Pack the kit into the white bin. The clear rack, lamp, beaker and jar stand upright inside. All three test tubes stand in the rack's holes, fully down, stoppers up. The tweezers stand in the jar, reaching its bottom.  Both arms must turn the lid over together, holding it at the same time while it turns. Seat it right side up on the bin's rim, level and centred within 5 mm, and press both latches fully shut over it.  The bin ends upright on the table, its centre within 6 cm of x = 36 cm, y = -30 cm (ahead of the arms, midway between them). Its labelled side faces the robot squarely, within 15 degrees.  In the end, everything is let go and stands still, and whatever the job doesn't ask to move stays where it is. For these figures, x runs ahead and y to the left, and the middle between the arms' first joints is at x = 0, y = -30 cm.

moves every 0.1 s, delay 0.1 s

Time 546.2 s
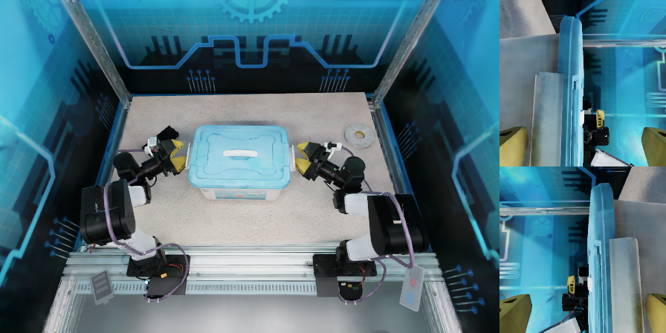C560 R540692370420501561504600504075 L440689376584504555501400506075

R499492501 L501494500
R498491501 L502494500
R497492501 L503493500
R495492501 L505493500
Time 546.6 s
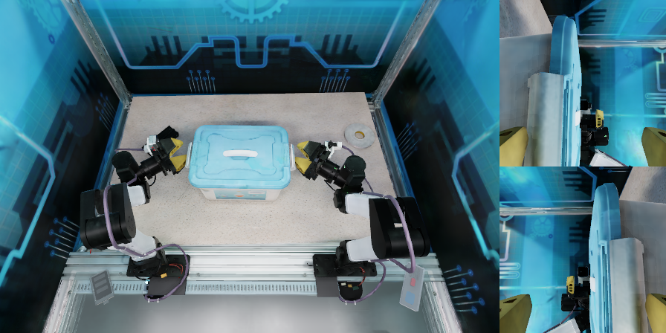C560 R540691370420501561505600504075 L440688376584504555501400507075

R494492501 L506493501
R493491501 L507494501
R491492501 L508495502
R490492501 L510495502
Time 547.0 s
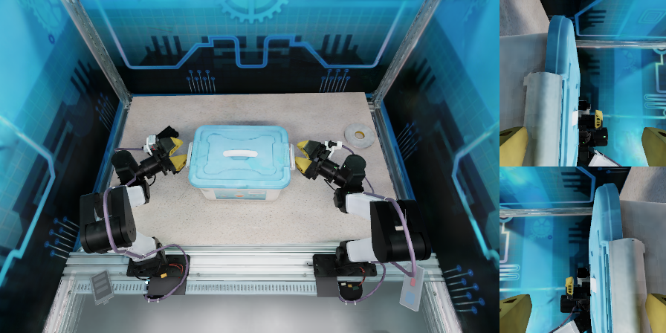C560 R540691370421502561505600503075 L440687376583504555500400508075

R491492501 L509496501
R492492500 L507497501
R493493500 L505499501
R493492499 L502501502
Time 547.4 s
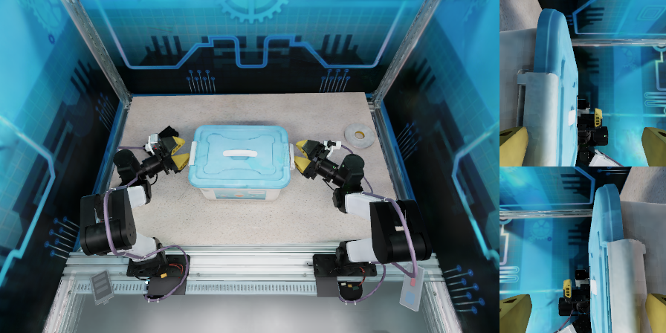C560 R539691371422503562505600503075 L442685375584504555501400506075

R493492499 L502501502
R493492499 L502501502
R495493499 L502501502
R496494499 L502501501
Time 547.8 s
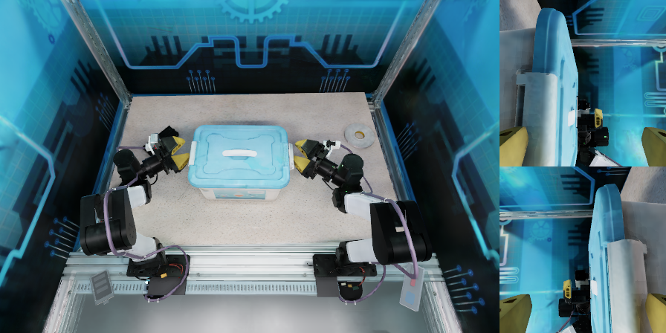C560 R538690371422503562505600502075 L442685376583504555501400506075

R497496499 L502501500
R498498499 L502501500
R502503499
R503504500
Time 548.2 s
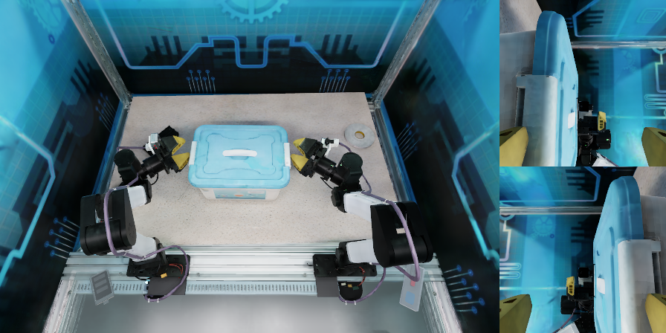C560 R537688371421501561505600505075 L442685376583504556501400506075

R503504500
R503504500
R502504499
R501504499
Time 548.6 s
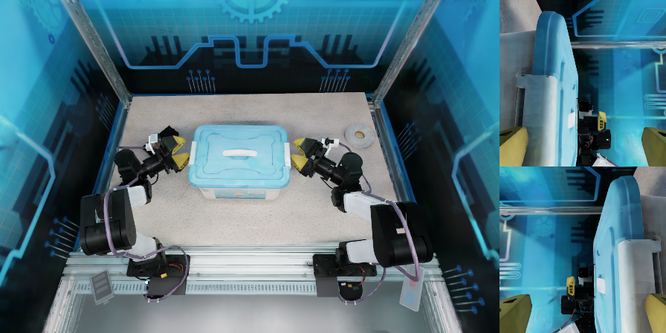C560 R537688371421501561505600505075 L442685376583504556501400506075

R501504499
R501504499
R501504499
R505504500 L494501500
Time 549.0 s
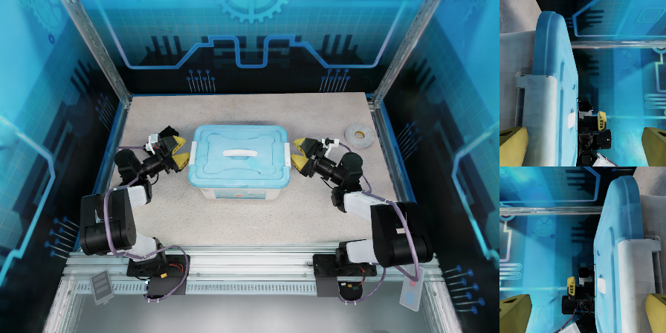C560 R537688371421501561504600504075 L443685376583504556501400506075

R509504501 L488501500
R518503502 L479500500
R524502501 L472499500
R529497499 L464494501
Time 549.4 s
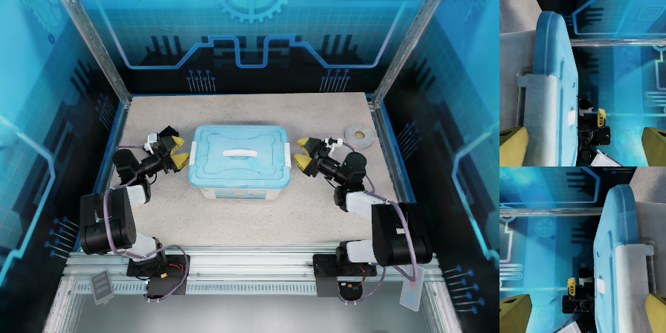C560 R541688371421501561504600504075 L440685376584504555501400505075

R529492497 L463490500
R519492496499497500500 L473492499
R515485497498496500500 L476490498497501499500
R516479499498496500500 L477487497495501498500
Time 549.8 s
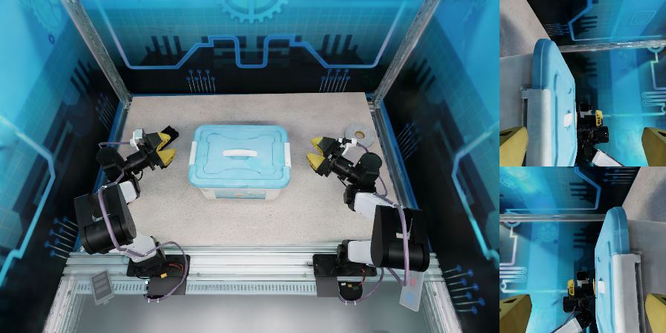C560 R550686371422501562504600505075 L431681377583503555503400501075

R517470501 L475479498495499497500
R514468500 L478473498495499497500
R506480500496498500500 L486480496495499497500
R503492501495499501500 L491487496496499498500
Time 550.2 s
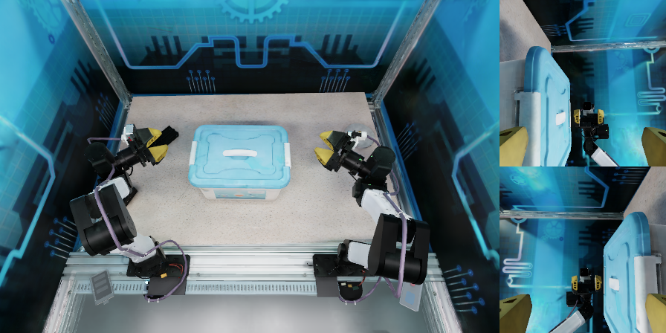C560 R555677371421499561505600508075 L425675377583503555503400501075

R501501502495499501500 L494496496495499498500
R502502503496500501500 L493499497495499497500
R502501503497501500500 L493498498497498498500
R502501504497501500500 L493497498
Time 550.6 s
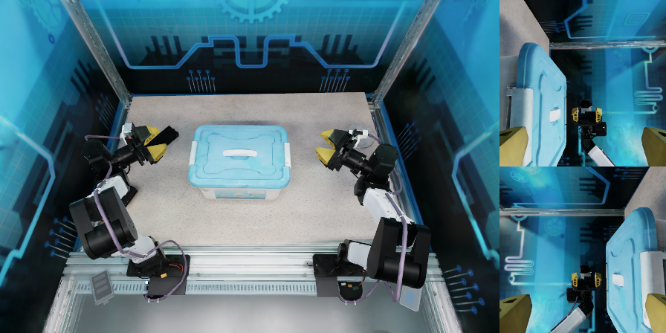C560 R555676370420500559504600506075 L425673377584503554501400505075

R502499504 L494497498
R502497503 L497497498
R501498502 L499498498
R501500501
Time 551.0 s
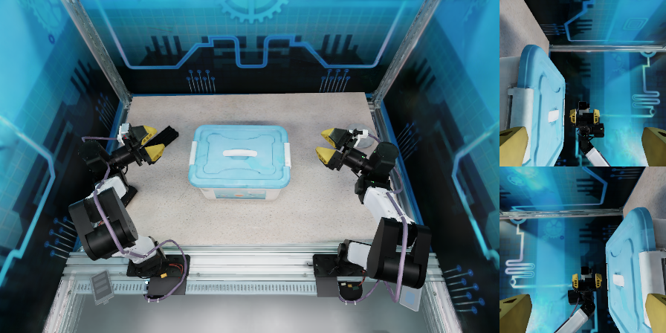C560 R556676371420501560504600502075 L423673377583503555500400506075

hold
hold
hold
hold
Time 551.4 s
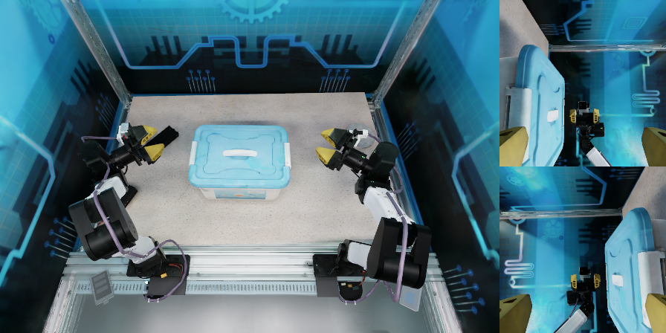C560 R556676371420502560504600503075 L423672376583503555500400505075

hold
hold
hold
hold
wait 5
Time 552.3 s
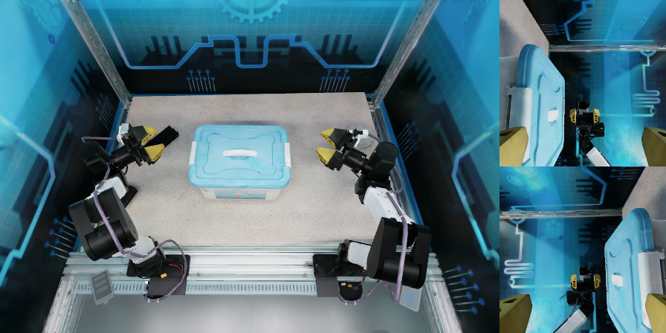C560 R556676371420502560504600503075 L423673376583503555500400505075

hold
hold
hold
hold
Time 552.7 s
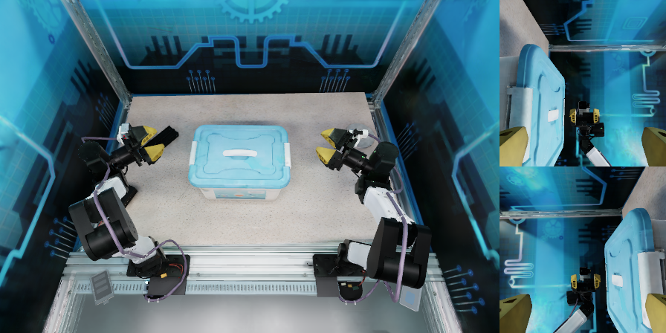C560 R556676371420502560504600503075 L423673376583503555500400505075

done
